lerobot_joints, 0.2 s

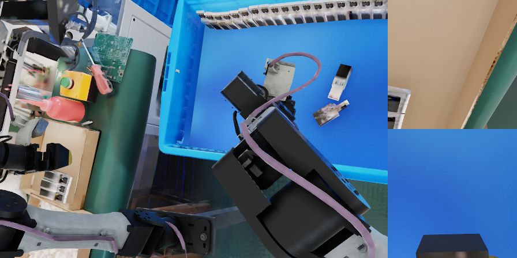R joints 43 120 51 6 5 56, 305 34 109, 39 24 -89, -19 -92 -33, 24. L joints 64 106 85 -75 -1 54, 138 518 283, -7 -8 -99, 16 -98 7, 94. Camera 147 -192 882, 11 48 -87, 6 -88 -47
{"right_j1.pos": 42.8, "right_j2.pos": 119.6, "right_j3.pos": 51.0, "right_j4.pos": 5.6, "right_j5.pos": 5.0, "right_j6.pos": 56.4, "right_grip.pos": 25, "left_j1.pos": 63.5, "left_j2.pos": 106.1, "left_j3.pos": 85.2, "left_j4.pos": -74.9, "left_j5.pos": -1.5, "left_j6.pos": 54.4, "left_grip.pos": 99}

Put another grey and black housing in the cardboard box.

{"right_j1.pos": 48.2, "right_j2.pos": 114.9, "right_j3.pos": 48.7, "right_j4.pos": 18.6, "right_j5.pos": 10.1, "right_j6.pos": 66.5, "right_grip.pos": 10, "left_j1.pos": 57.8, "left_j2.pos": 102.3, "left_j3.pos": 82.1, "left_j4.pos": -79.1, "left_j5.pos": 0.3, "left_j6.pos": 36.2, "left_grip.pos": 100}
